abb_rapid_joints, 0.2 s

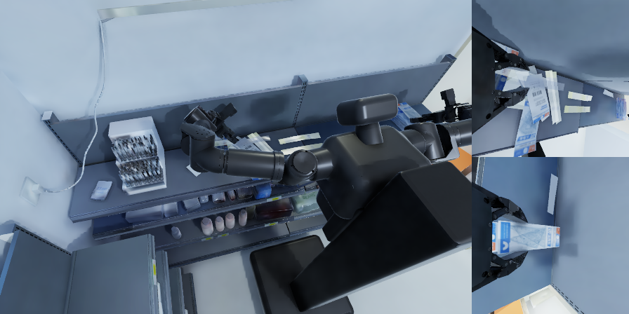R joints 143 -71 -101 -84 -90 -1 27, 350 -702 89, 67 1 -75, 6 -100 4, 75. L joints 64 107 44 -93 49 4 -50, 463 317 73, 16 -56 -81, -97 -22 -3, 47. Camera -367 512 1027, 59 -14 -80, -23 -97 0
T_ROB_R: MoveAbsJ [142.5,-70.7,-100.8,-83.7,-89.9,-0.7,27.2], vmax, fine, tool0;
T_ROB_R: g_MoveTo 75.0;
T_ROB_L: MoveAbsJ [64.0,107.0,44.5,-92.9,49.4,4.5,-50.1], vmax, fine, tool0;
T_ROB_L: g_MoveTo 46.7;

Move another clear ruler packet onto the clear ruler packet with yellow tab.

T_ROB_R: MoveAbsJ [142.6,-71.8,-100.7,-82.3,-89.8,-1.1,27.9], vmax, fine, tool0;
T_ROB_R: g_MoveTo 62.1;
T_ROB_L: MoveAbsJ [65.4,109.0,44.4,-91.3,49.8,4.2,-49.3], vmax, fine, tool0;
T_ROB_L: g_MoveTo 46.9;
